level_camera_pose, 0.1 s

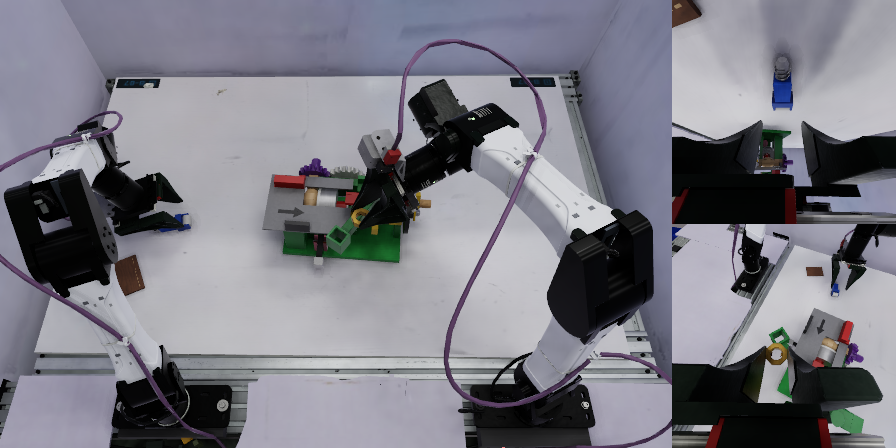R 23 711 410, -88 36 -31, -34 -1 94, 30. L -350 903 527, 26 96 5, -18 0 98, 56. Camera 955, -2 88 48, 100 2 0
R506678352412536469466499594030 L413726382526596505482500598056

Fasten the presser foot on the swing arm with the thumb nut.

R506678352412536469466499594000 L414730382526596504483500599057
